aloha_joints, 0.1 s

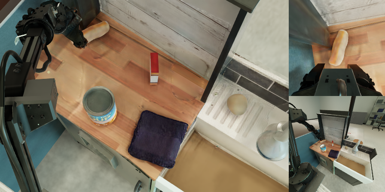R joints 36 28 5 -14 37 59, 357 228 73, 33 4 -94, -20 -97 -12, 45. Camera 88 -124 825, 28 18 -94, 53 -85 0
[0.629, 0.491, 0.082, -0.252, 0.653, 1.025, 0.91]

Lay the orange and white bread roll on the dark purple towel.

[0.622, 0.511, 0.073, -0.237, 0.648, 1.022, 0.93]
